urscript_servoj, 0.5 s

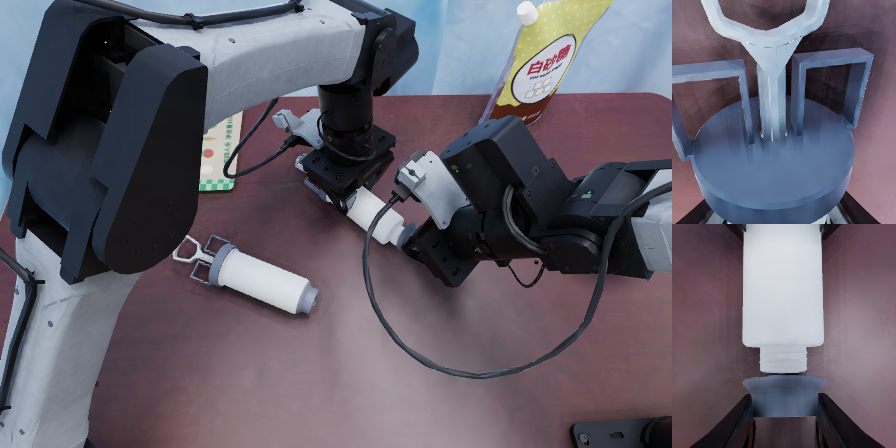R joints 44 85 40 -12 0 0, 247 -72 43, 39 38 -84, 70 -72 0, 31. L joints -41 133 110 -68 7 -84, 326 4 31, -9 -9 -99, 69 -72 0, 43. Camera -11 56 535, 50 -5 -86, -6 -100 2
servoj([0.7618, 1.4921, 0.6921, -0.2019, -0.0040, -0.0035]) # right
rq_move(174) # right
servoj([-0.7078, 2.3147, 1.9200, -1.1849, 0.1270, -1.4692]) # left
rq_move(143) # left

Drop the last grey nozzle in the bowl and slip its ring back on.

servoj([0.7600, 1.5559, 0.7389, -0.2085, -0.0083, -0.0022]) # right
rq_move(202) # right
servoj([-0.7139, 2.3249, 1.8972, -1.1550, 0.1274, -1.4754]) # left
rq_move(172) # left
